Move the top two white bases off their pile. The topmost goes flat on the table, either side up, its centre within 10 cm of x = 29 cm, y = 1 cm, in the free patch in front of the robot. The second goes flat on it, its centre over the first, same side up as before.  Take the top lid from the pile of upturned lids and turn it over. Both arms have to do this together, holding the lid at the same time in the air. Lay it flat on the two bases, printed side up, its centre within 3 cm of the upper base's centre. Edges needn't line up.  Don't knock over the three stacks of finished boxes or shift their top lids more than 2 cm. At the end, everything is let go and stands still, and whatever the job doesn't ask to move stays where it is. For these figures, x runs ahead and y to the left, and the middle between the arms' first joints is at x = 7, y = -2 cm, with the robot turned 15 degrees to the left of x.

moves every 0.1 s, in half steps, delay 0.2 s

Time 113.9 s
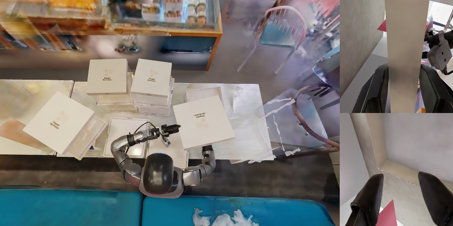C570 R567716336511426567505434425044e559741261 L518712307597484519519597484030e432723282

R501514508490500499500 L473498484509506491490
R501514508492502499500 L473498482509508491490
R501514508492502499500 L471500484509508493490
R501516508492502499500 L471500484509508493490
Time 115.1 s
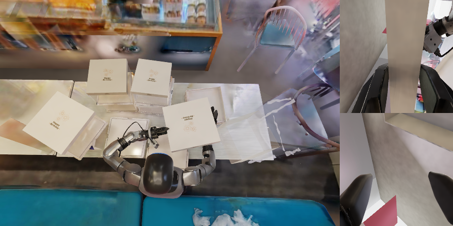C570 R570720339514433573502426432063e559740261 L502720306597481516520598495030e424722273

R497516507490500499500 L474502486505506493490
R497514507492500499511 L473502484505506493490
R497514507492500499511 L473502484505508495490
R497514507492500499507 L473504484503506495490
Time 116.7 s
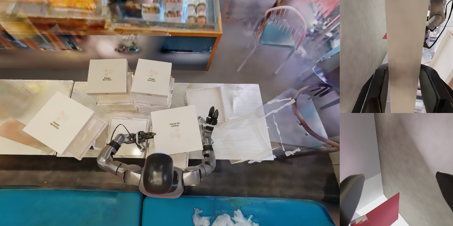C570 R572724341517441579498420440081e559740262 L484732301598483511516599504030e418720265

R495512505494498499500 L476510485500506498490
R495510505 L479514483498506500490
R494508503 L481516482498506502490
R494508503 L483518480496506503490
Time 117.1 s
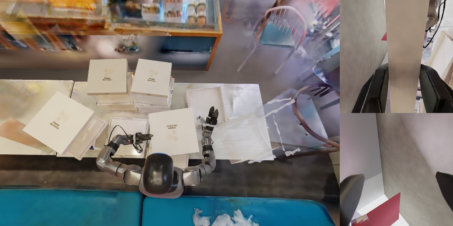C570 R572725342518442580498419442081e559740262 L480736299598485509514599505030e418720264

R492508503 L483518480496506503490
R492508503 L483520480494506503490
R492506501 L483522480495508505490
R492506501 L481522481495508505490
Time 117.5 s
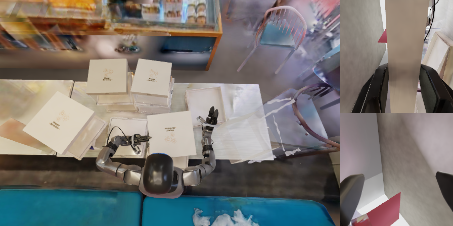C570 R572725342518443580498419442081e559740262 L477740297599490508510599505030e418720263

R492506501 L483520480494506503490
R494508503 L489522479495506505490e499508490
R494508503 L493524479493504507490
R494508503 L495524480495506509490
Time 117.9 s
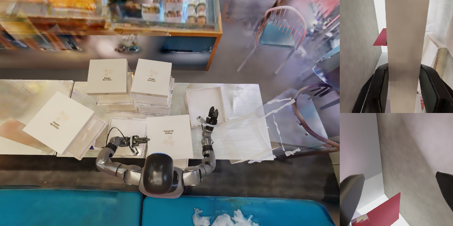C570 R572725342518442580498419442081e559740262 L474745295600495505505600504030e417720262

R492506501 L497522482495506509490
R492506501 L497524480493506509490
R492504501 L497528478491504509490
R494504501 L499524480493504507490
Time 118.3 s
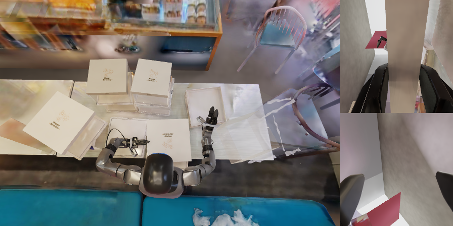C570 R572725342518443580498418442081e559740262 L473750293600503503497600504030e417721261

R494504501 L503524481494504511490
R494506501 L508524483494504513490
R494504501 L511526480492504515490
R494506501 L511522480492504513490
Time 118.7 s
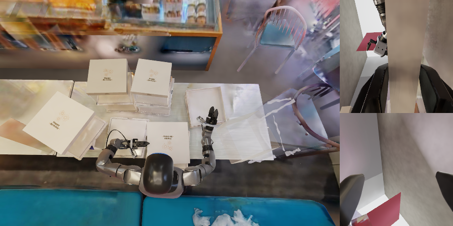C570 R572725342517443580498419442081e559740262 L473756291599513502487599503030e417722261

R496504501 L514520482492504511490
R496506501 L516518484492502513490
R496506501 L514510486494502511515
R496506501 L508506487493502509515
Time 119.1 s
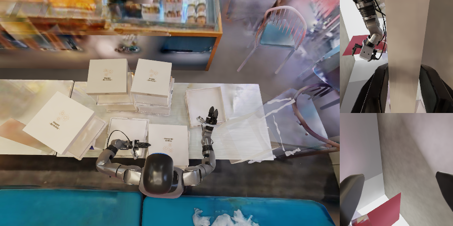C570 R572725342517443580498419442081e559740262 L474761290597523501477597502030e417722261

R496506501 L506510487492502517528
R496506501 L514510488493502523517
R496506501 L519514489494502529521
R498504500 L522518487494502531514
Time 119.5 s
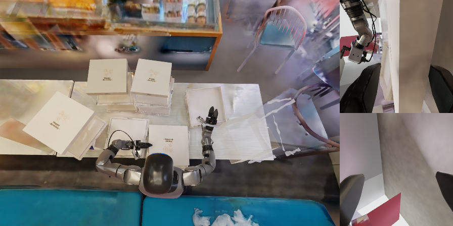C570 R571725342517443580498418442081e559740262 L475764290593536501464593501058e417721261

L518522487492502531513
L516524486493502533507
L514520484494502525500
L514510482493504523500
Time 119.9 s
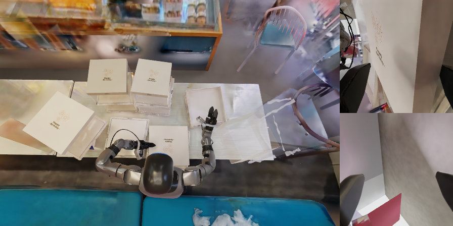C570 R571726342517443581498418443081e559740262 L477769290582557502443582501077e417720262

L512502482494504527500
L506498483493504523500
L499498482492504517500
L491498483494504511500
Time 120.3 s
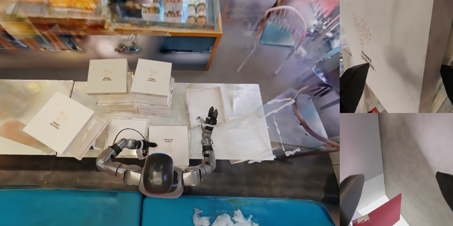C570 R571726342517443581498418443081e559740261 L477771290570571502429570501077e418720263

L491498483495504509500
L493498483495504505500
L498496484494504503500
L500482484494504499500
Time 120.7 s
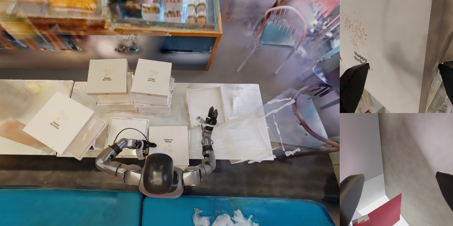C570 R571726342517443581498418443081e559740261 L475772290564577502423564500077e417718264

L502470484493504497500
L504468483495506495500
L504466483495506493500
L502464484495506491500
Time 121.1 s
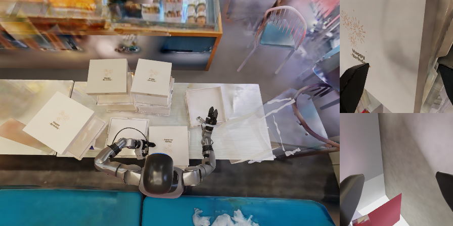C570 R571726342517443581498418443081e559740261 L473769290562578503422563499077e417716263

L500460486496504488500
L502460486496506486500
L502464486496506486500
L504474483494506489500
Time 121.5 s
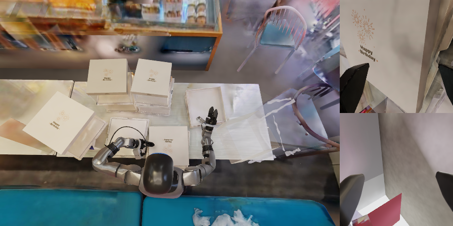C570 R571726342517443581498418443081e559740261 L471764291564577503423564500077e416712262

L500476486495504491500
L500474488495504491500
L498474488497504490500
L500474488497504490500
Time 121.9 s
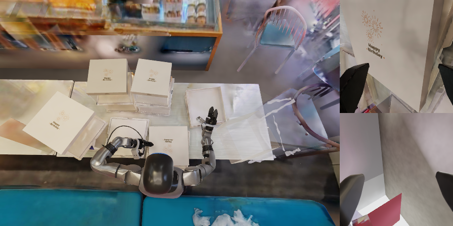C570 R571726342517443581498418443081e559740261 L471761290567574502426567500077e415709261

L500478488495502491500
L502480486495504491500e497498492
L502480488495502491500
L503480490497504490500
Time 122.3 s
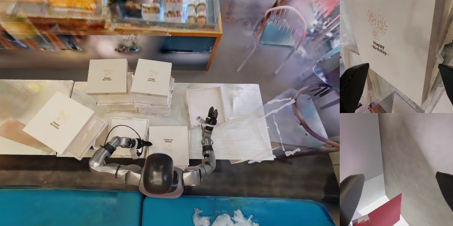C570 R571726342517443581498418443081e559740261 L470758290569572502428569500077e415707260

L503480492497504492500
L500484488495504493500
L500484488495502493500
L503484490495502493500
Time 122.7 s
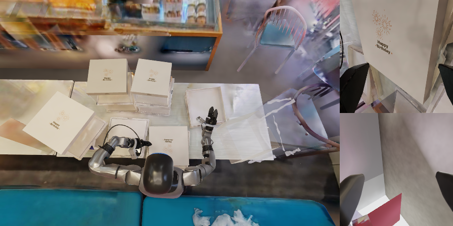C570 R571726342517443581498418443081e559740261 L469756290570571502429570501077e415706259

L502486488495502493500
L502486488495504493500
L501484490495504493500
L500486488495504495500
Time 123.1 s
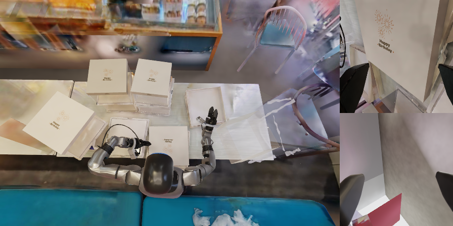C570 R571726342517443581498418443081e559740261 L468754290572570502430572500077e415705259

L501486490495502495500
L503484490497502492500
L504484487495504493500
L502488488495504495500
